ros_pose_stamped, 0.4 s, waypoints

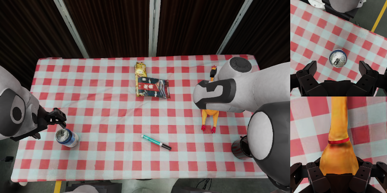R 464 -284 38, 0 -1 -100, -14 -99 1, 48. L 248 351 213, -18 -10 -98, -46 89 0, 85. Camera 108 -2 899, 39 3 -92, 5 -100 -1
right_pose: {position: {x: 0.4635, y: -0.2838, z: 0.0376}, orientation: {x: 0.998, y: -0.068, z: 0.002, w: 0.003}}
right_gripper: {position: 0.0479}
left_pose: {position: {x: 0.2483, y: 0.3514, z: 0.2130}, orientation: {x: 0.237, y: -0.966, z: 0.027, w: 0.101}}
left_gripper: {position: 0.0848}

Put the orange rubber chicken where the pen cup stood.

right_pose: {position: {x: 0.4609, y: -0.2874, z: 0.0261}, orientation: {x: 0.998, y: -0.066, z: 0.000, w: 0.002}}
right_gripper: {position: 0.0083}
left_gripper: {position: 0.0850}
